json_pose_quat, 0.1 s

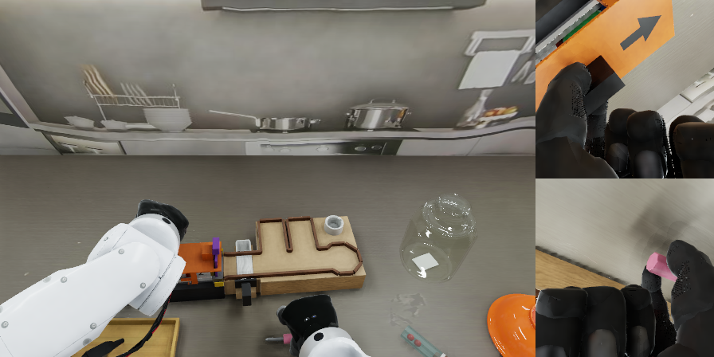R 387 -58 20, 2 26 -96, -100 4 -1, 12, tips -14 -136 174, -16 -165 171, -13 -137 112, 2 -131 102, 13 -132 90. L 500 168 99, 1 -1 -100, 99 14 1, 13, tips 7 135 180, 2 165 177, 2 139 117, 13 138 107, 27 128 86. Camera 73 -8 682, 73 0 -68, 1 -100 1
{"right": {"position": [0.387, -0.058, 0.020], "rotation": [0.099, -0.686, 0.715, 0.089], "gripper": 0.012, "thumb": [-0.014, -0.136, 0.174], "index": [-0.016, -0.165, 0.171], "middle": [-0.013, -0.137, 0.112], "ring": [0.002, -0.131, 0.102], "little": [0.013, -0.132, 0.090]}, "left": {"position": [0.500, 0.168, 0.099], "rotation": [0.006, 0.654, 0.756, 0.001], "gripper": 0.013, "thumb": [0.007, 0.135, 0.180], "index": [0.002, 0.165, 0.177], "middle": [0.002, 0.139, 0.117], "ring": [0.013, 0.138, 0.107], "little": [0.027, 0.128, 0.086]}}

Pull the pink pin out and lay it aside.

{"right": {"position": [0.384, -0.054, 0.015], "rotation": [0.100, -0.688, 0.713, 0.094], "gripper": 0.000, "index": [-0.016, -0.166, 0.171]}, "left": {"position": [0.501, 0.168, 0.099], "rotation": [0.007, 0.655, 0.756, 0.002], "gripper": 0.000, "thumb": [0.007, 0.136, 0.180]}}
